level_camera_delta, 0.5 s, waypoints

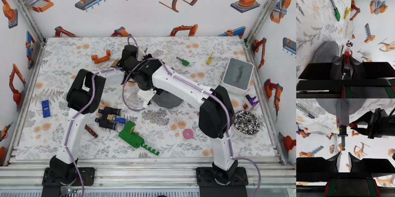R 87 745 563, 40 69 60, -80 -6 60, 27. L 84 857 642, 92 27 28, 25 -96 9, 16. Camera 948, 1 87 50, 100 -1 0

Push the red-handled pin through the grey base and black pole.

R503508496496500497501 L500500500500500500484
